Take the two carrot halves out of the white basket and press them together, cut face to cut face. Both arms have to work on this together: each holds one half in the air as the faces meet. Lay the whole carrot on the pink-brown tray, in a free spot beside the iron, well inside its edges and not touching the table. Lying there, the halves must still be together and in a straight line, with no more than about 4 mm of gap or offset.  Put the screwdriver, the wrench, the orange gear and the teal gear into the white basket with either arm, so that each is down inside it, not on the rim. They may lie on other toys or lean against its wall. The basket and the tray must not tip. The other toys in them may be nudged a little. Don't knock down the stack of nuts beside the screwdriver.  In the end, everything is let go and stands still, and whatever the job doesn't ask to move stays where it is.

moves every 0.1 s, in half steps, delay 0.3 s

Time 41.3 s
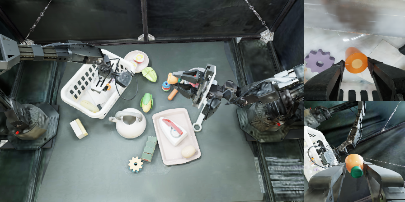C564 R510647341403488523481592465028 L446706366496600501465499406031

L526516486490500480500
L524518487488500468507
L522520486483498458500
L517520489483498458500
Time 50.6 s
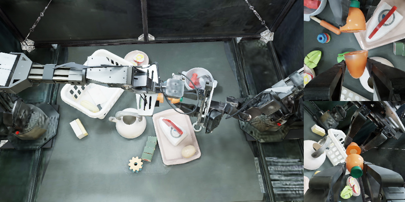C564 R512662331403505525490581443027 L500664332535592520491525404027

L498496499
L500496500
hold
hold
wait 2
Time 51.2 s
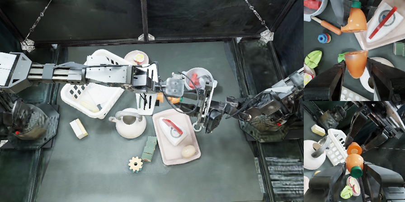C564 R512662331403506525490581443027 L500664332535591521492525404027

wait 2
L504502501501512504490
L508500501499522508490
L512506502499520510490
L515516501497512509490
L518524498497506508490
L518524496500504506490
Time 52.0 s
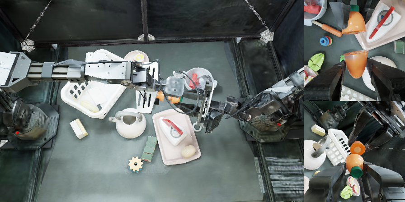C564 R512662331403506525490581443027 L501661332536592518484525404027

L519524494500504506490
L521522495500504506490
L522522493
L522520491
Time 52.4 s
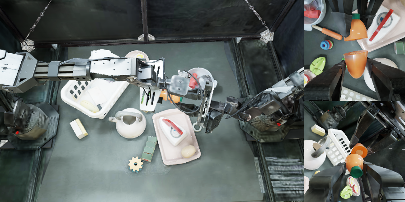C564 R512662331403505525490581443027 L504661333535592516481524405027

R500504500 L524514491
R500506500 L524512491
R499504497 L520512492
R498504499 L513510492
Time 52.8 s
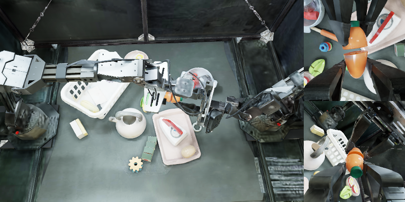C564 R512661331403505526489581443027 L506663332533593516480523405027

L513508492
L513508492
L513508494
L511510493
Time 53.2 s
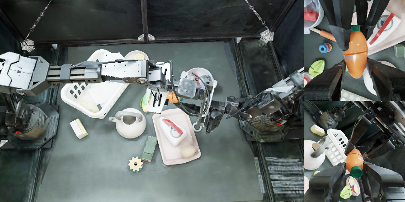C564 R512662331403505526489581443027 L507664332532593516480523405027

R499504497 L513510494
L513508494
L513508494
L511510491
L513508492
L513508494
R498502499 L506506496501502498490
R500500500 L498502499500500500490
R500500500500500500526
R500500500500500500526
R500500500500500500518
hold
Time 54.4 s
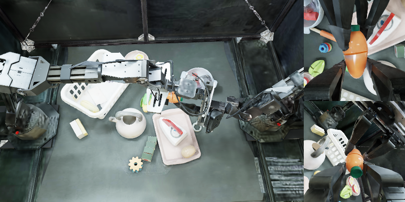C564 R512662331403505526489581443030 L507664332532594516480523405027

L497502497
L497504497
hold
R525498494
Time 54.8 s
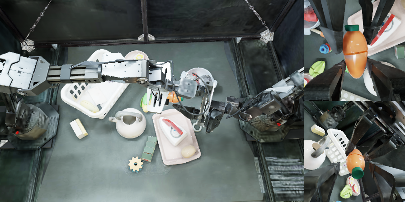C564 R512662331403505525489581443051 L508663332532593516480523405027

R551496488
R557502477497494497500
R550508473496488492500
R537528460495474479500
R530546445494462468500
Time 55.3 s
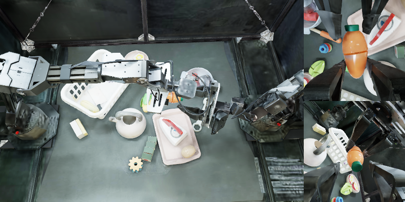C564 R517662330403506525490582443051 L507664332532593516480523405027

R532554437496454463500
R539554437499450461500
R545548444500452462500
R551546452505454461500
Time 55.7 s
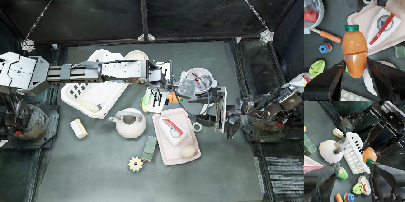C564 R524667321402519507512580441051 L507664332532593516480523405027

R549536464507460462500
R546526478509464463500
R537506498508472465500
R531494515510478465500
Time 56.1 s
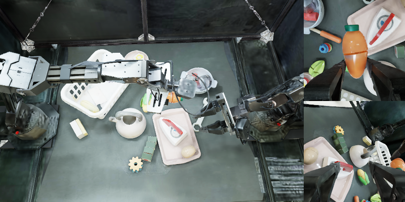C564 R533675311411541479546574451051 L507664332532593516480523405027

R527480539510486465500 L509516499498514506490
R525472557509492463500 L515532499495526509490
R529458580507500460500 L531564502491544514490
R535452595506506460500 L541588510486554516490
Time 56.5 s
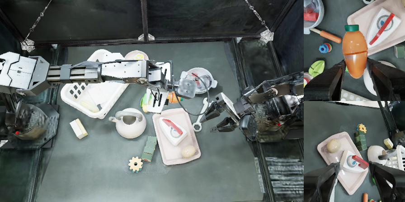C564 R539678311425559469566565464051 L507664332532593516480523405027

R550454606501512456500 L546600514483560513490
R562456613497516454500 L549602513480562508490
R568484602493520459500 L547606510478562503490
R570510586489520464500 L549608506475562498490
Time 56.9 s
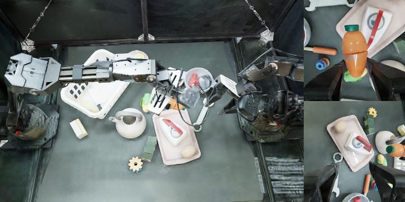C564 R547671326444578473582547468051 L512673331527596501449515415027

R548534551491512478500 L542596506477550494490
R525546526493506489500 L536584506479540493490
R509536505495502496500 L523554506487522495490
R502518501 L513528505492508497490
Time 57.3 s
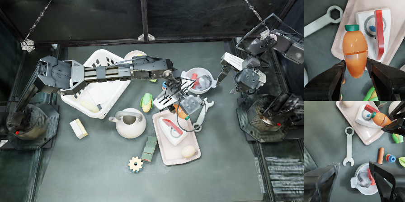C564 R559670344461589477586526456051 L519690331522595479419506442027

R500506500 L506512502
R499504497 L503508503
R499504497 L502510505
L502510505
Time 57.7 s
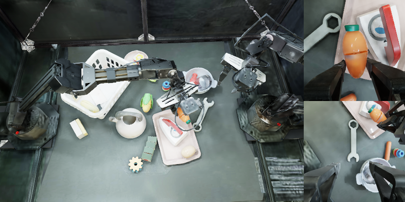C564 R561675346464590477586523455051 L522698332521593470412505453027

L503508503
L502504505
hold
hold
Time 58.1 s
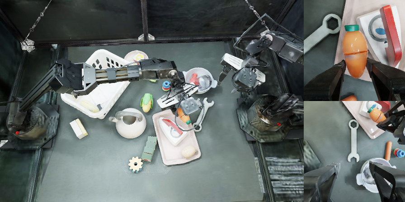C564 R561675346464590476586523454051 L523699331521593469412504453027

hold
hold
hold
hold
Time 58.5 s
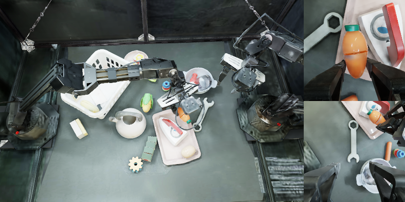C564 R561675346464590476586522454051 L523699332521593469412504452027

hold
L497520503501502503490
L495540509501504503490
L494554506
L491564507499502504490
L492554504
L493542502
L494524500
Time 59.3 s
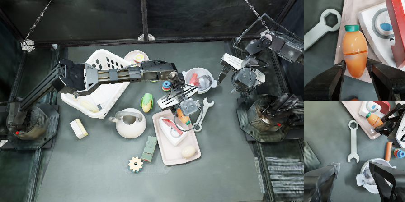C564 R561675346464590476586522454051 L523705333520593469411505455027

L492516499
L492512499
L494508500
L494506500499500502514
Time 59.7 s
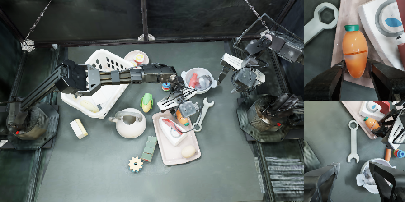C564 R561675346464590475586522454051 L523710333520593469411504455027

L494506500499500502513
L496504501499500502509
hold
hold
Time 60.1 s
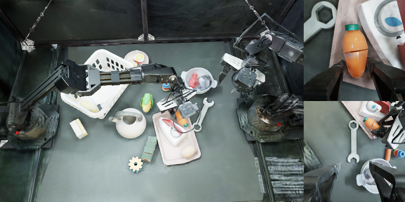C564 R561675346464590475586522454051 L522711333519593468411503455034

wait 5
L500476500
L500450500
L497406490502486507500
L494370481502470513500
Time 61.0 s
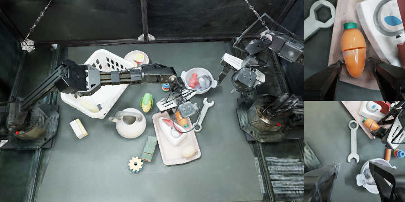C564 R561675346464590475586522454051 L521711333518593468411502455038

L480358455504458518500
L469360426505454521500
R488526487495498496500 L454382406508452520521
R472554476491498490500 L444398398510450520521
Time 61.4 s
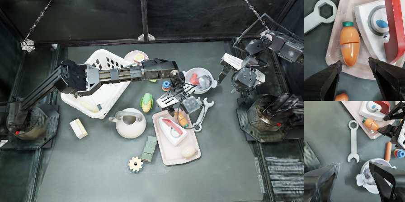C564 R561675346464590475586522454051 L520703334514594469416495446038

R451590458483500481500 L435428399511446518512
R439614445479500474500 L429454401512444519500
R444608449483500475500 L425482406513442517500
R453590458490500480500 L422500407516442516500
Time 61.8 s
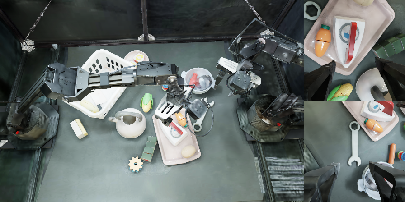C564 R559679345466590473587519454051 L512685320507597476440485421057

R474552476496500488500 L423524412518444510500
R489520490 L424540414518444508500
R494502498 L424558421518448504500
R494496500 L427572430518448502500
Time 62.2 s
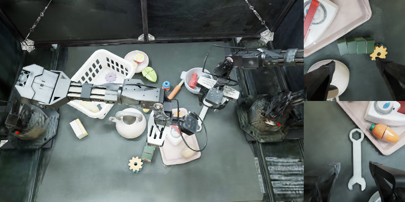C564 R549699336480591463588500453051 L497683302500599487482487403059

R494496500 L442568446515460499500
R494496498 L456560461511468498500
R494496500 L477532481508484496500
R496496501 L493508495504494495500
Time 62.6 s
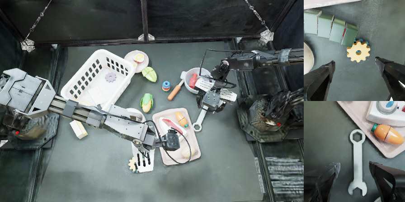C564 R548701335482591462588498453051 L484695288497600497517497401059

R497496501 L501494498
L502492501
L503490499
L503492499
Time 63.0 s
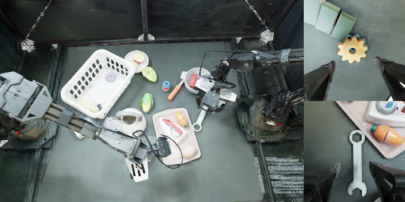C564 R548701335482591462588498453051 L479701285497600500527501404059

L503492499
hold
hold
hold
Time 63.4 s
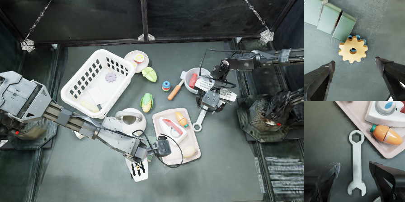C564 R548701335482591462588498453051 L479701285499600500527501404059

hold
hold
hold
hold
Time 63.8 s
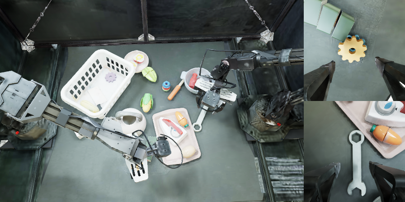C564 R547700335481591462588499453051 L480700285499600501527501404059

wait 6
R494520492500496506495 L496514501502506501500
R489538482498492512495 L491530501501512503500
R492556474497494508500 L491536501499512502500
R495562471 L490542503501510503500
R500550475 L493532502501506503500
R503536480 L494524500
R505524487 L495518502
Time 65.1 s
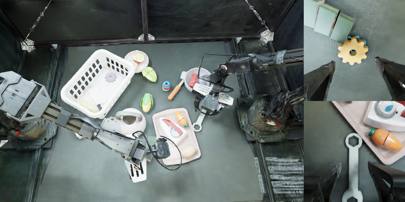C564 R544706333477589462589504455047 L479703285500600501523500403059

R506520487 L495518502
R510516491 L495518502
R511512491 L493518502
R513508494 L496516501
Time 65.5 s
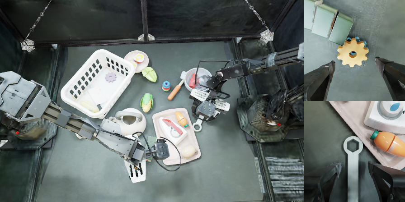C564 R543711330476589462589504454047 L479704285501600500522500402059

R513508494 L497510501
R510506495
R508506496
R505504498
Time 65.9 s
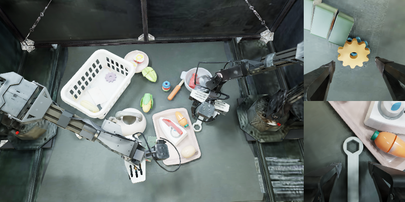C564 R543712330476589462589504454047 L478706285500600501521501402059

R505502498
hold
hold
hold
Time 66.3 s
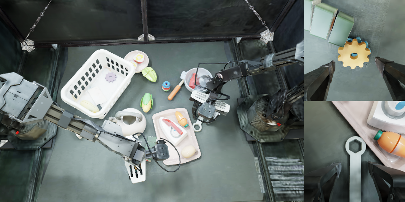C564 R544713329477589461589503455047 L478706285499600501521501402059

hold
R500502500 L498506499
R498504499 L500510500
R498506499 L500514500
R501508498 L500516500
R501510498 L500516500
R501512498 L501516498
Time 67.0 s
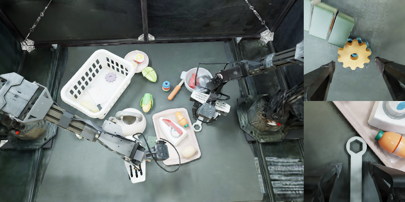C564 R544713329477589461589503455047 L478707285499600501520501402059

R501510498 L503514499
R502510501 L501514498
R504512499 L500514500
R504512499 L500516500
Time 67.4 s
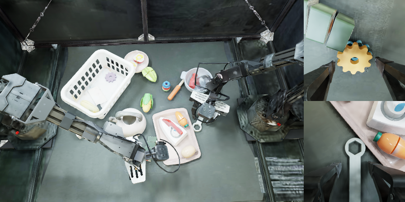C564 R543713329476589460589504455047 L478710285499600501520501402059

R506512502 L501510498
R506512500 L500506500
R506510500
R504512499
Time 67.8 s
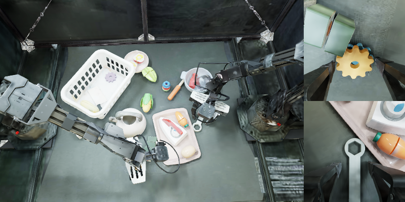C564 R543713329476589460589504454047 L478712285499600501520501402059

R504512499
R506512500
R506512500
R504512499
R506512500
R506512500
R506512500
R506510500
R506512500
R508506501 L500502500
R508498503 L500506500
R508500501 L500506500
R506500502
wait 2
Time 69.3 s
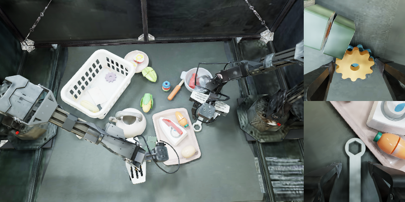C564 R543713329476589461589504455047 L478713285499600501520501402059

R502500501501500498460 L500502500500500500479
R501500503501500498460 L500504500500500500479
R502500501500500500468 L499502502500500500486
R500500500500500500478 L500502500500500500486
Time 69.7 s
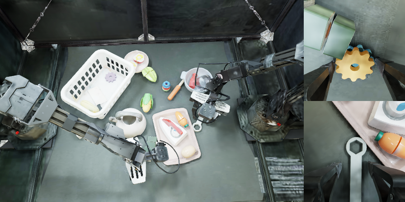C564 R544713329477589461590503456040 L478713285499600501520501402056

R498500499500500500478 L499502502500500500486
R499500502500500500478
hold
hold
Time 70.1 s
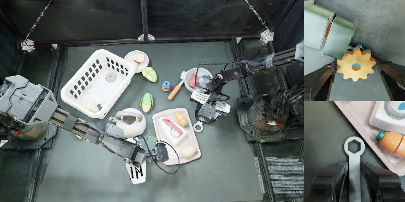C564 R544713329478589461590503456023 L478713285499600501520501402053

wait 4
R500472500 L496488499
R499444502 L495474496
R493422502 L494450498
R492416504 L498424495
R492444504 L508412494
R492470506 L511412493498500493490
R492488504 L510436495498498495490
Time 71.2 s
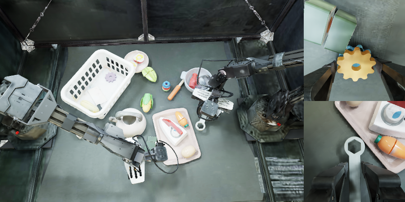C564 R545705328479589460590501456023 L476711285497600502520503402053

R490492505 L511454493496498492490
R490492505 L510470495498498495490
R490492505 L511472493496498492490
R492494504 L511472493496498492490
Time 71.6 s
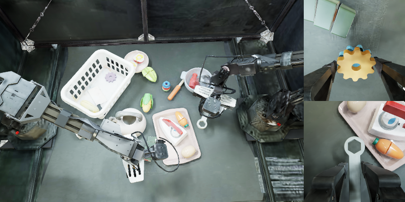C564 R546700328480590460590501457023 L476703285496600502520503402053

R495496502 L510474495498498493490
L508480494
L506486496
L503494499
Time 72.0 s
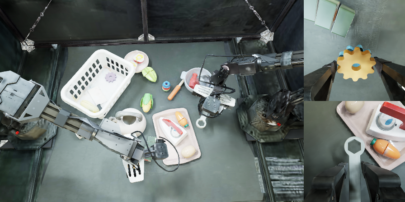C564 R545699329479589461590502457023 L477701285497600502520502402053

hold
hold
hold
hold
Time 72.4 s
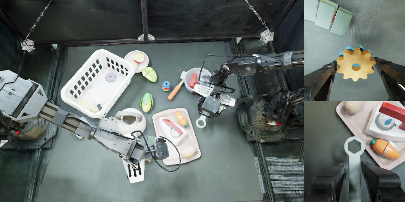C564 R544699329479589461590503457023 L478699284499600501521501402053

R484478503
R468456506
R432438512
R402430519
R380434524
R371442525
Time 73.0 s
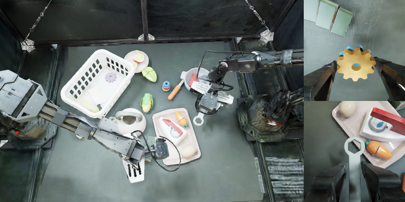C564 R540694330477589461589503455023 L478699284499600501521502402053

R363450529503498503490
R361454528506500506490
R358460531509502511490
R357466533511502512490
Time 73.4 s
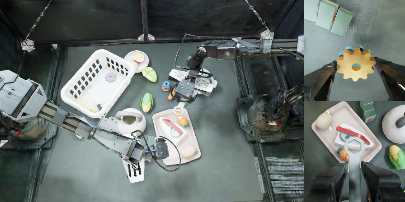C564 R519682336477589461589503454023 L478699284499600501521502402053

R354474536512504515490
R353478538513504517490
R353488540512504519490
R354494542512506519490
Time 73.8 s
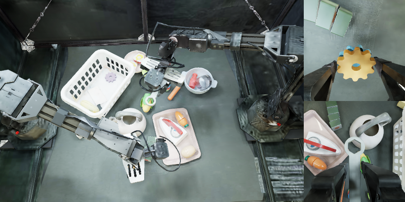C564 R494676343471590466587511452023 L478699284499600501521502402053

R355506547514508522490
R356514548513508524490
R364532550513510524490
R370542552510510525490
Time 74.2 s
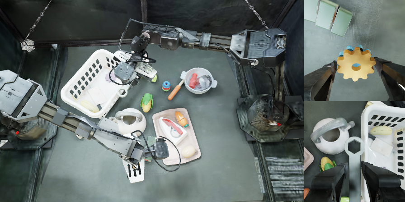C564 R471675350462589473584520450023 L478699284499600501521502402053

R391558553510510525490
R408568553509510522490
R437556542509508518490
R462544531506504515490
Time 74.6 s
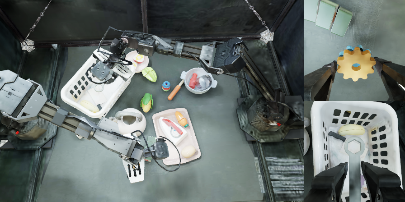C564 R445685361449584482577535446023 L478699284499600501521502402053

R474538521505502510490
R477548511504502508490
R481536500
R482516498502498505490
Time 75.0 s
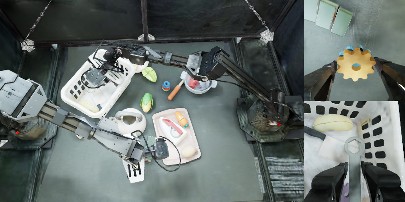C564 R435699367442581487572542444023 L478699284499600501521502402053

R487492500502498505490
R491486495
R493482495
R494482498
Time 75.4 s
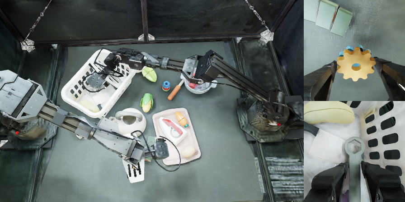C564 R433708369442580488571543444023 L478699284499600501521502402053

R492482497501498504514
R493482495501498504512
R494484498501498504509
R495486496
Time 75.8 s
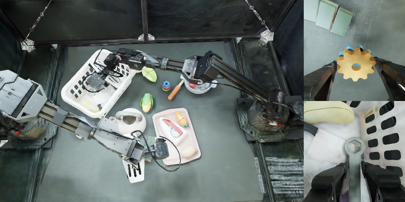C564 R433708369442580488571543444023 L478699284499600501521502402053

R497484497
R499486497
R498486499
R498486499
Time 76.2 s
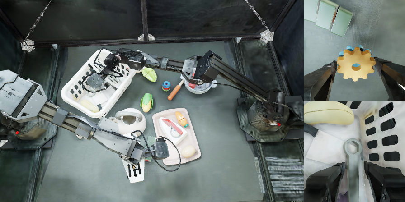C564 R432708369441580487571544444033 L478699284499600501521502402053

R499484497
R498488499
hold
hold
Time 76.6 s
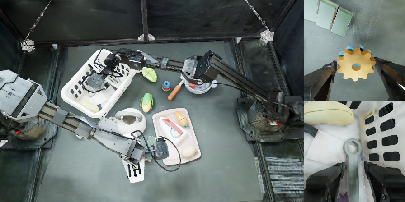C564 R432708369441580487571544444033 L478699284499600501521502402053

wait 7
R506476502
R512450502
R518432502 L485478512
R523432508 L474454525
